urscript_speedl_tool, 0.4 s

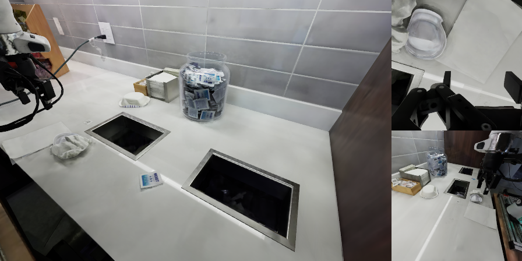R -510 260 464, -17 98 7, -98 -18 12, 70. Camera 400, 2 61 79, 100 -3 0

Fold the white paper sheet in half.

speedl(in_tool([-0.042, 0.006, 0.051, 0.11, 0.09, -0.68]), a=5)
rq_move(76)
